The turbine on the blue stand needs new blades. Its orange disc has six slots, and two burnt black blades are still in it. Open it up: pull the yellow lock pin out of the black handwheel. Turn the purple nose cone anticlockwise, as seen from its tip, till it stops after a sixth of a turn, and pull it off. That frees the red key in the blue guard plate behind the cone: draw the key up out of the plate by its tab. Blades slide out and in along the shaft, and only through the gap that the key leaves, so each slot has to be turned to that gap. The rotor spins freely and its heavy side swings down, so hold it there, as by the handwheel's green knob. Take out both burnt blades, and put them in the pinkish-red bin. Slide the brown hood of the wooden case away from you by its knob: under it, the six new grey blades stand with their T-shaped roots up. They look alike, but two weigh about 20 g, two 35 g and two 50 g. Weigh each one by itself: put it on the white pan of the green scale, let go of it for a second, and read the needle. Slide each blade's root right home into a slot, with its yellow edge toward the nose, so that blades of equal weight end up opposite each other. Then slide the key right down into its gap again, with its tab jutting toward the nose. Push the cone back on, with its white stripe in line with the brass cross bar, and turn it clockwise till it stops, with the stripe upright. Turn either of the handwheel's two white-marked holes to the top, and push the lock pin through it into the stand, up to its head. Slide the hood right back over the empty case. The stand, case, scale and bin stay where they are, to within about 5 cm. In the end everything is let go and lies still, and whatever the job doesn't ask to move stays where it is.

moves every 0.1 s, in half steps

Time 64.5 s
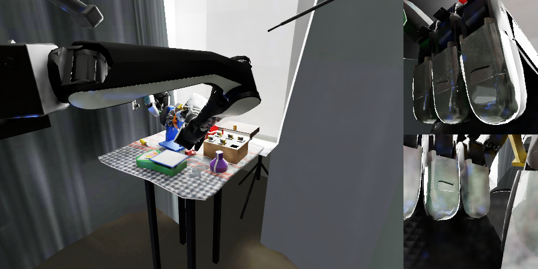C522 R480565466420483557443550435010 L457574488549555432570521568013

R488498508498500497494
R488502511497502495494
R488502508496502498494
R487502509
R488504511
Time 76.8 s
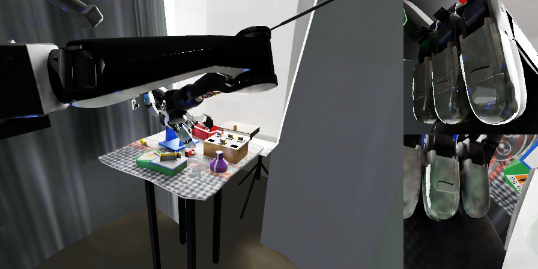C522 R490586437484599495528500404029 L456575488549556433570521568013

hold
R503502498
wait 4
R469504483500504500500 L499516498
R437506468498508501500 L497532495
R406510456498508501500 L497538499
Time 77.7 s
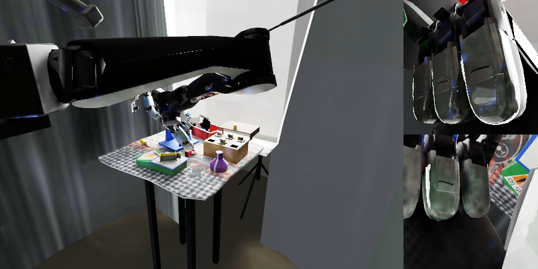C522 R487587434485599497521500402029 L456578487549555432570522568013

R388512451498506501500 L501532504
R417524465 L502524506
R448532480 L503520508
R477538492 L505514507
R495540496 L505512507
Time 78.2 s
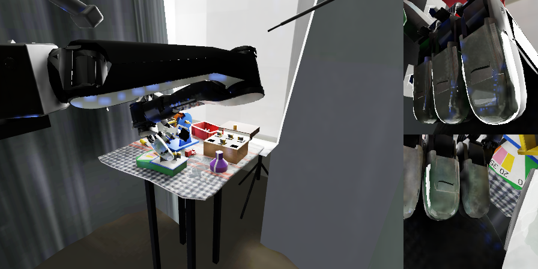C522 R473593428484599496520500402029 L456583488548556433570521568013

R499526498500502500469 L502506506
R497512499498500501469 L502502506
R496502501500500500483
R498500501500500500494
R496500501500498500494
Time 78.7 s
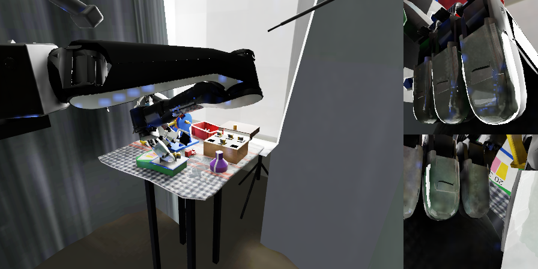C522 R473596427484599496519499402010 L456584488548556433570521568013

R496498501500498500494
R501470504
R504438509503500501494
R508434526519520521494
R516446537531542542494
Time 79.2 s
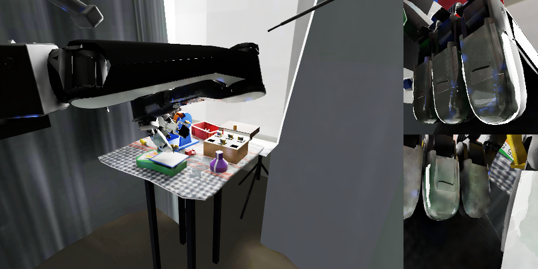C522 R472587430472596504510507401010 L457584488548556433570521568013

R529458546536546548494
R535460551540546548494
R540458555543540548494
R538460554543534551494
R537462557545526551494
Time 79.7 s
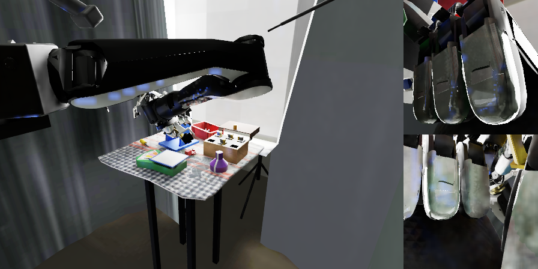C522 R475576444438561549466535413010 L457584488548556433570521568013

R535462558546520553494
R539466556547512550494
R540466558549506546494
R541468559550498541494
R535470561552490540494
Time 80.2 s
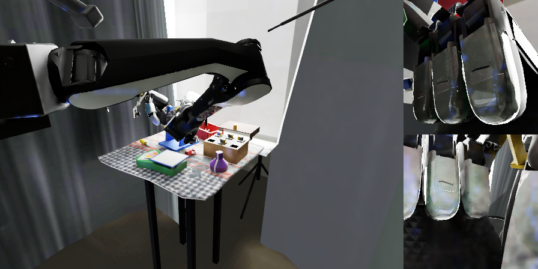C522 R481565458423499564443546432010 L457584488548556433570521568013

R518484551535492522494
R502498545517498507494
R488498525508498504494
R488496511
R497496502
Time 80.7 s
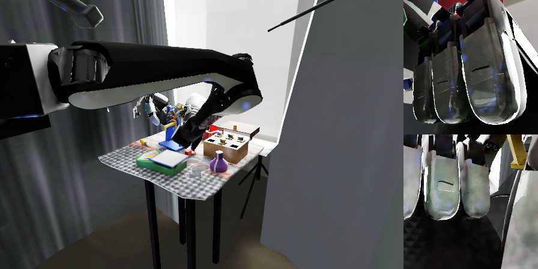C522 R481565465422486561441549436010 L457584488548556433570521568013

R503496501
R503496501
R501496502
hold
hold
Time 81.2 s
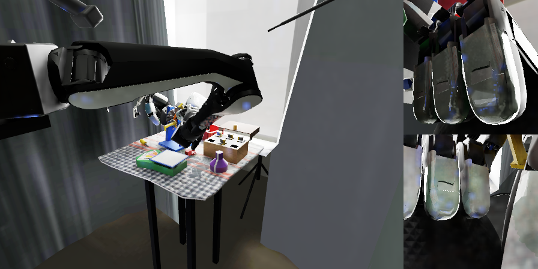C522 R481565465422485561441549436010 L457584488548556433570521568013

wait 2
R495500503502500496494
R490498507504502495494
R490498507504502495494
R486500507
R484502509
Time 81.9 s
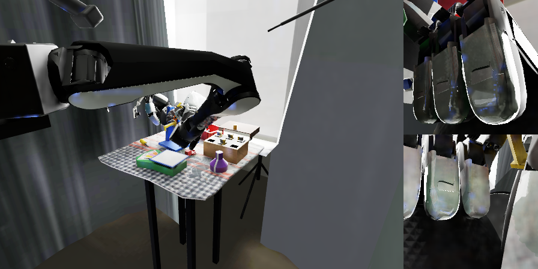C522 R480564466422487562442553438010 L457584488548556433570521568013

R488502508
R488504508
R490504510
R491504508
R491504508
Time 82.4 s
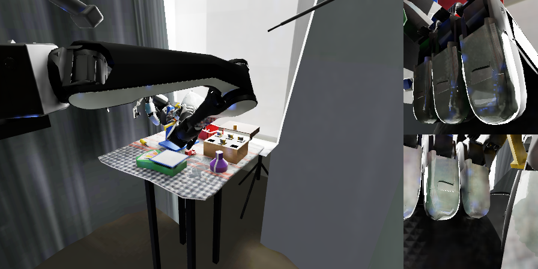C522 R478565468422486562442553438010 L457584488548556433570521568013

R490506510
R488506511
R488504511
R488500511
R486500512
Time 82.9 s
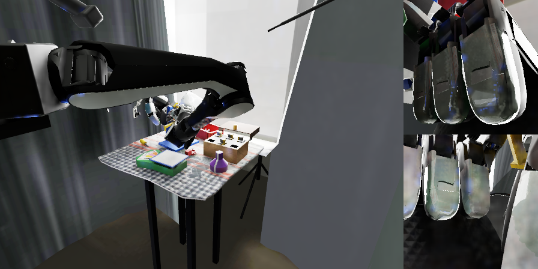C522 R476565470423487562442553439010 L457584488548556433570521568013

R488500508
R488498508
R490498510
R488498508
R488498508
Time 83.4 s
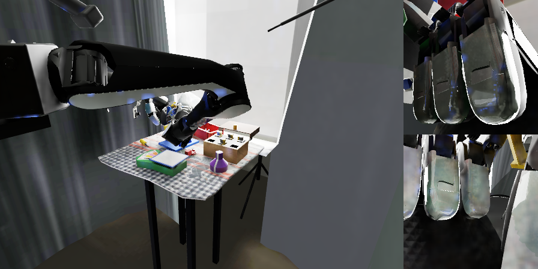C522 R474565472423487562442553438010 L457584488548556433570521568013

R488500511
R490500510
R493500505
hold
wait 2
R498498501500500500530
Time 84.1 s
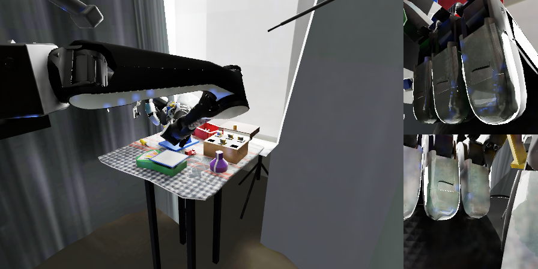C522 R473565473423487562442553438010 L457584488548556433570521568013

R498498501500500500530
R498500501500500500521
R497502499500500500514
R499504498499498498509
R500502500499500498507
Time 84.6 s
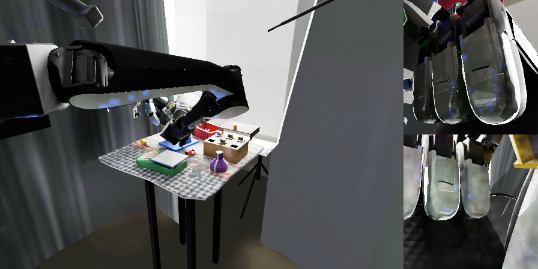C522 R472564474422486561442554439029 L457584488548556433570521568013

R502502499500500500506
R500502500498500501505
R500502500500500500505
R520500484
R540500467
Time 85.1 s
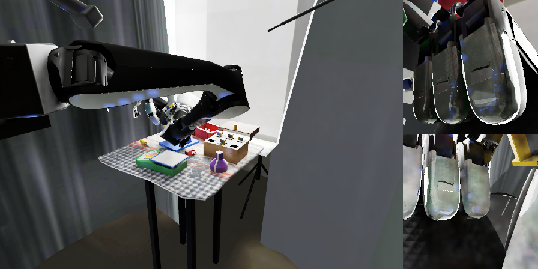C522 R473564472421486560443553438030 L457584488548556433570521568013

R559506462483512493500
R564510466468522488500
R557508466452524487500
R552508469440524483500
R549508469438518484500
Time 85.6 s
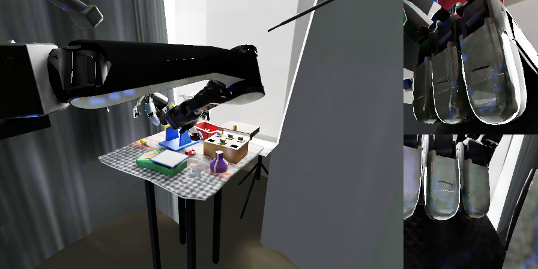C522 R488570465435519574436539434030 L457584488548556433570521568013

R549504473441510485500
R553508475443502488496
R554508480448498495500
R562510481454492497500
R566512483457490501500
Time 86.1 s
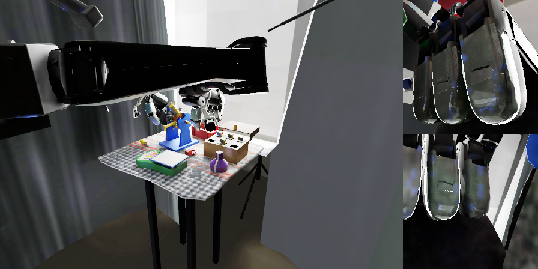C522 R502576456440564548441504420030 L457584488548556433570521568013

R570516481463486503500
R569518484471484508500
R571518483480480506495
R572518482487480506495
R559524486495486506500
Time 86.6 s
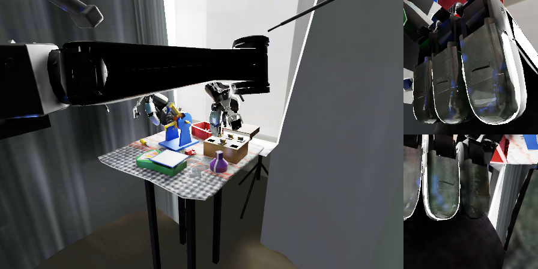C522 R517582450432571519458484411027 L457584488548556433570521568013

R545532491499492506500
R525538495
R510542500
R500528500502500499475
R496512501500498500475
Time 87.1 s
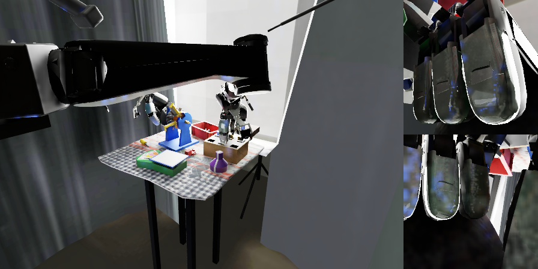C522 R523588450431570519460485410016 L457584488548556433570521568013

R496506498497498499488
R495506496498500501489
R495506496497500499489
R495506496
R495506496
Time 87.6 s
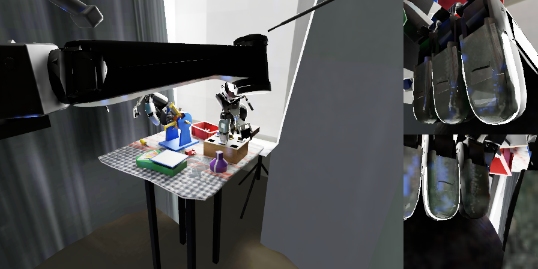C522 R523588450431570519460485410015 L457584488548556433570521568013

R495506496
R496506498
R496506498
R496506498
R496506498
R496506498
R496506498
R499470496
R502436496
R494412499
R493402505503504505490
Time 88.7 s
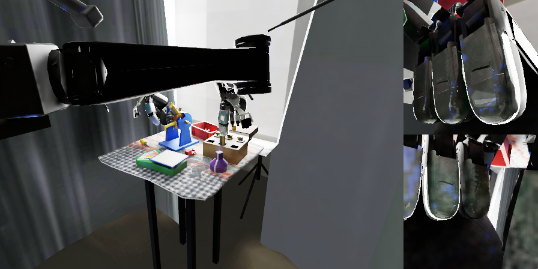C522 R522578449432572515461482410014 L457584488548556433570521568013

R482432495491522516490
R471462486478544528490
R469490476464556529490
R464500476460558533490
R461506476458560534490
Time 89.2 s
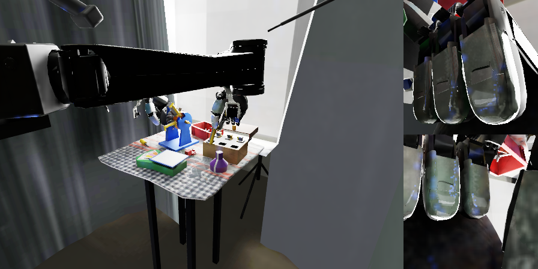C522 R513573443424558530438449441014 L457584488548556433570521568013

R463510475458562534490
R466510475457562532490
R466508475458562534490
R466508475458562534490
R467510474458562534490
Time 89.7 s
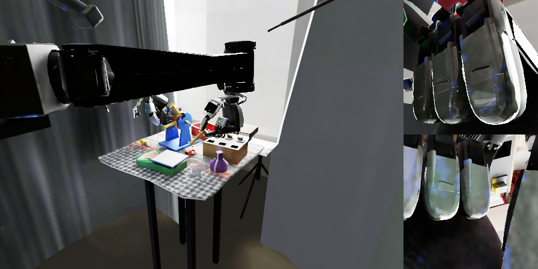C522 R502575437429549551443418501014 L457584488548556433570521568013

R471510472458564534490
R472510471458564534490
R474510469458562534490
R472512471460562533490
R471512469461564535490
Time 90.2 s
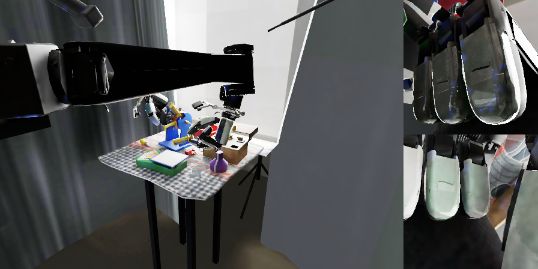C522 R491578431447552568488417554014 L457584488548556433570521568013

R473512468461564535490
R473514465461562535490
R474516467461560535490
R483526475475538520490
R490536485490516507490
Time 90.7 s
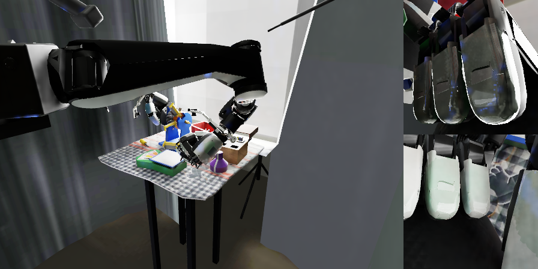C522 R483583423463562570536441572014 L457584488548556433570521568013

R498542497498506501490
R502544503
R505530507502502499525
R506510508502502496525
R506500508503502498517
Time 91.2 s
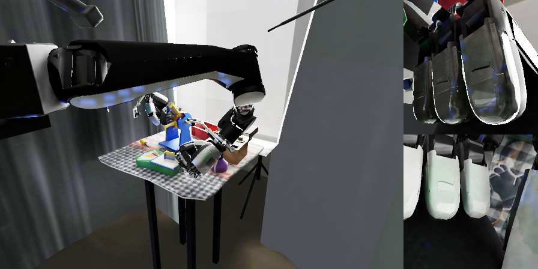C522 R483590422464562569538442572023 L457584488548556433570521568013

R505498507503502498512
R506498505503502498508
R506498505503502498506
R505500504502502499505
R502498503502500499505
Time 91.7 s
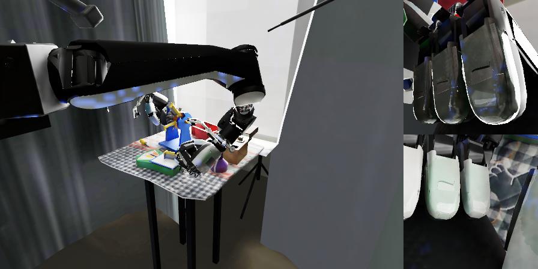C522 R483590423464562570538441571029 L457584488548556433570521568013

R501500502500500500505
hold
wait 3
R509472496501500497500
R518444490502500496500
R516450491522476482500
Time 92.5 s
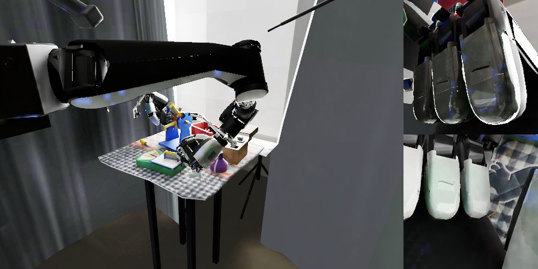C522 R485584422465561571534437570029 L457584488548556433570521568013

R511474495538454467500
R505488504542444459500
R494486509541442462500
R492488510539440461500
R492492510538438459500
